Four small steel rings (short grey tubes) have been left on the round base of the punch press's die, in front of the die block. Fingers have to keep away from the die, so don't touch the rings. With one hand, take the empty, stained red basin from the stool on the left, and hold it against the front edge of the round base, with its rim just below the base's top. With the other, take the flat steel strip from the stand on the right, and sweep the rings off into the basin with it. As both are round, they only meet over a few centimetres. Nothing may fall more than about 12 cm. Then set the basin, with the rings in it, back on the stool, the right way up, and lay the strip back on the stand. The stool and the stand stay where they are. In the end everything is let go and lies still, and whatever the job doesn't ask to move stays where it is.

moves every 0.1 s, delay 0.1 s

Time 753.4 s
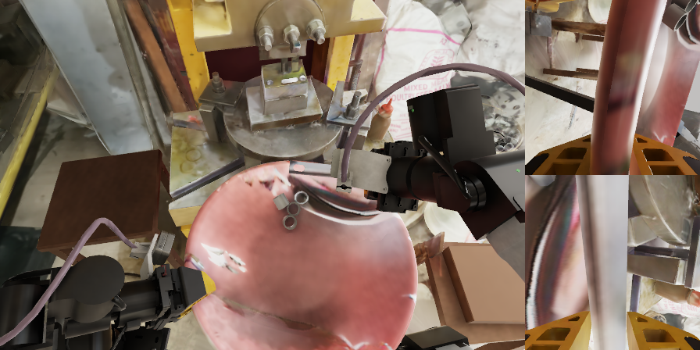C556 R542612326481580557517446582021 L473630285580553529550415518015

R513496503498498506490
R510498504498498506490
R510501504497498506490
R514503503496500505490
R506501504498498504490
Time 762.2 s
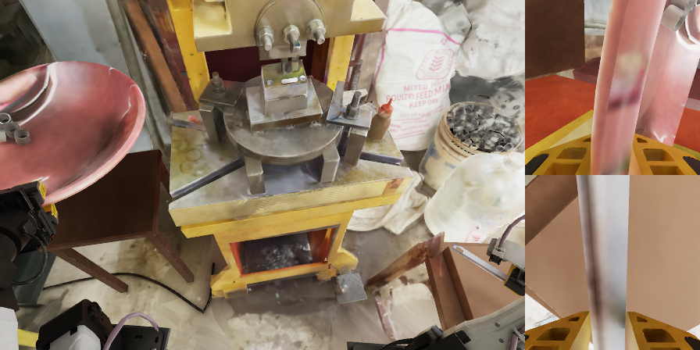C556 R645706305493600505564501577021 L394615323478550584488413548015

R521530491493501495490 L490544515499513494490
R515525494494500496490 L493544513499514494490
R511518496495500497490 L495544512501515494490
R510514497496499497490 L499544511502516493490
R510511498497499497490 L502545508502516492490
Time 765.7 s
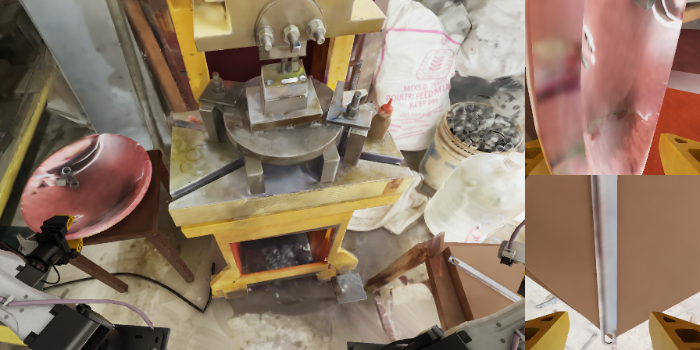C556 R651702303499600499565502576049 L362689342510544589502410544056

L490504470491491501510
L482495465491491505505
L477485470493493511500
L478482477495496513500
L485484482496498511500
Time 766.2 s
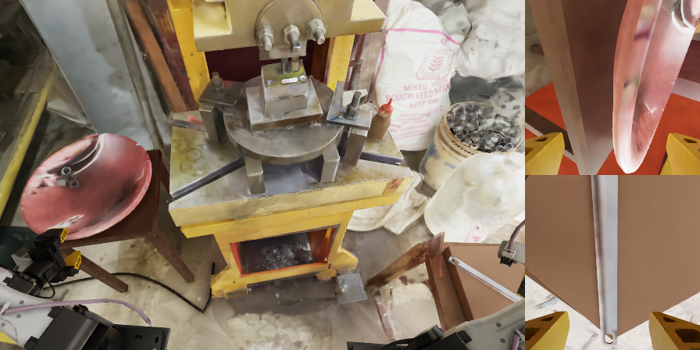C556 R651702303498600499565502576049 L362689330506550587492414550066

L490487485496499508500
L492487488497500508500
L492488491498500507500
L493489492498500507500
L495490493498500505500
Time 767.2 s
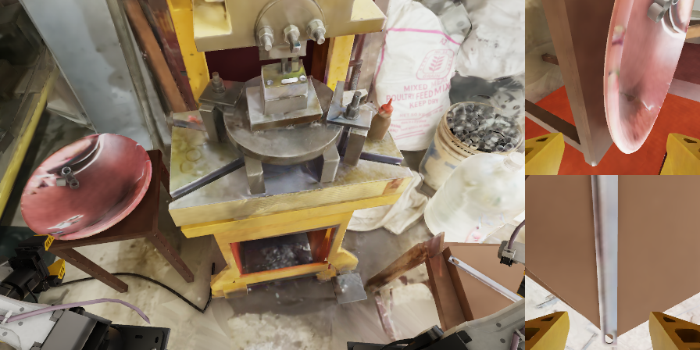C556 R651702303498600499565502576049 L359682323503552585496415552066

L497495499499500504500
L497496499499500503500
L497495499499500503500
L496495499499499503500
L496497499499499503500
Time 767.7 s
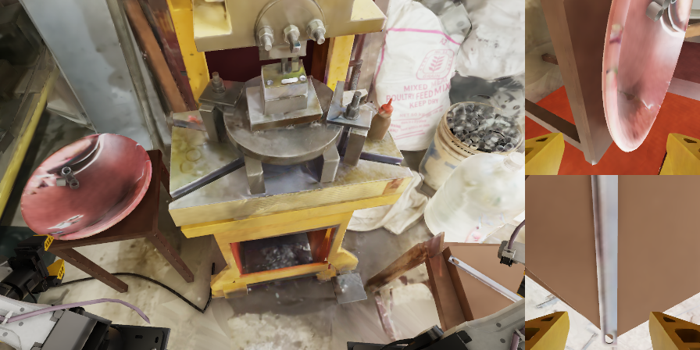C556 R651702303498600499565502576049 L359681323503552585497415552066

L498500498
L498501498
L498501499
L498501499
L498501500
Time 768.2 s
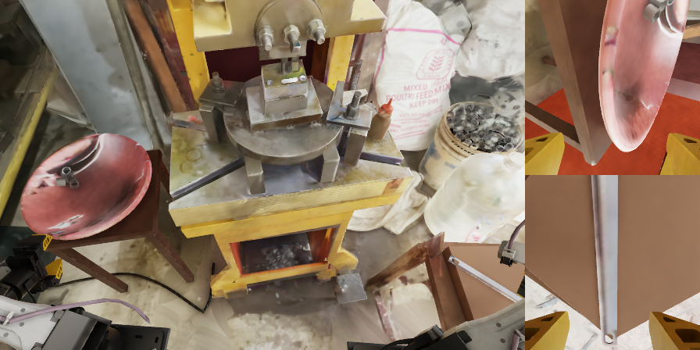C556 R651702303498600499565502576049 L359680322502553585498415553066

hold
hold
hold
hold
hold
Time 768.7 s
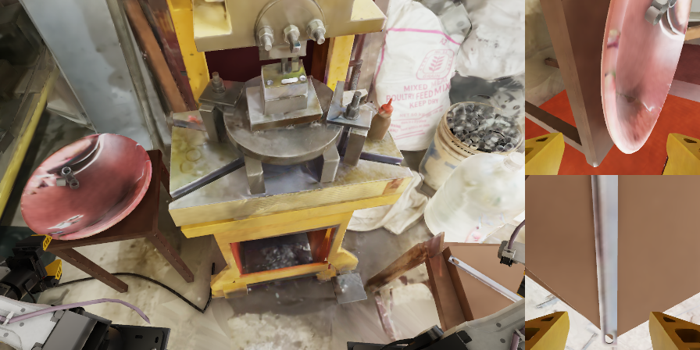C556 R651702303498600499565502576049 L359681322501553585498415553066

hold
hold
hold
hold
hold
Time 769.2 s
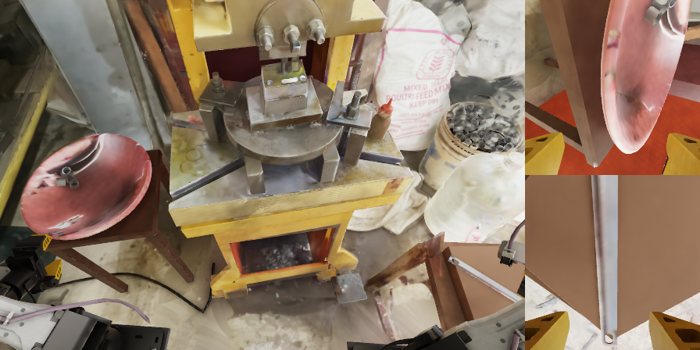C556 R651702303498600499565502576049 L358681322501553585498415553066

hold
hold
hold
hold
hold
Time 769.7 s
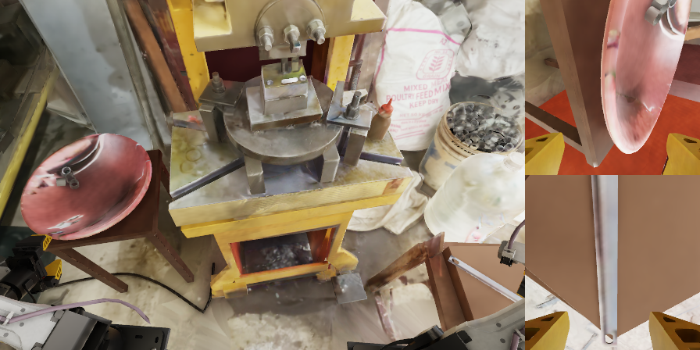C556 R651702303498600499565502576049 L358681322501553585498415553066

done
